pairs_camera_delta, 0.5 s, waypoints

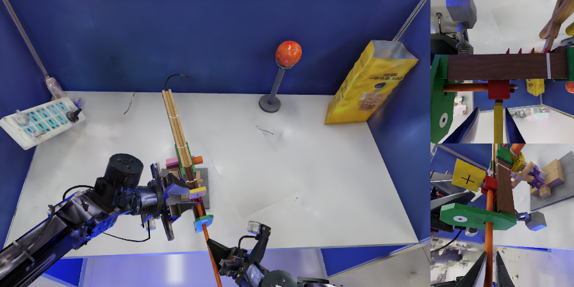R -7 218 632, -74 -41 54, 41 36 84, 8. L -52 122 652, 78 9 62, -27 -84 47, 24. Camera 853, 8 -54 -84

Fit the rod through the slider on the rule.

R: position x=-3 y=+0 z=-4 rotation rx=+3.0 ry=+8.8 rz=-6.0 grip=-8 | L: position x=+0 y=+0 z=+0 grip=+1
